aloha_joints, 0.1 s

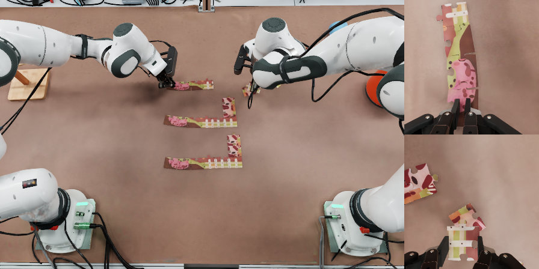R joints 19 29 14 -115 -10 142 -33, 506 -197 53, 0 0 -100, 96 -29 0, 44. L joints 16 52 -46 -111 33 152 51, 540 159 16, -3 -37 -93, -100 9 0, 12. Camera -87 6 1038, 35 2 -94, 1 -100 -2
[0.274, 0.909, -0.809, -1.935, 0.568, 2.657, 0.883, 0.13, 0.333, 0.508, 0.245, -2.000, -0.171, 2.478, -0.575, 0.50]

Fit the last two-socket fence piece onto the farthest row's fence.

[0.268, 0.910, -0.801, -1.938, 0.574, 2.661, 0.880, 0.14, 0.434, 0.737, 0.272, -1.653, -0.237, 2.337, -0.656, 0.37]
